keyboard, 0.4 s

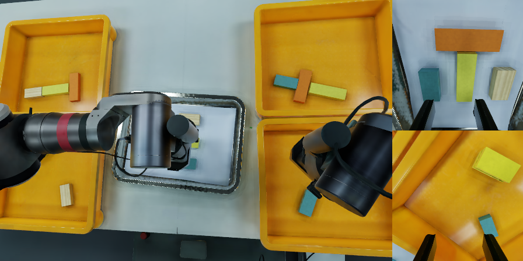R 161 616 23, 0 100 2, 69 1 -72, 53. L -137 659 76, 1 100 0, 10 0 99, 46. Camera 720, -15 97 17, 99 15 0

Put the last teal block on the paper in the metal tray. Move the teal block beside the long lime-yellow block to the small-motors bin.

R> d8 f39 s72 q19 L> a5 f3 s32
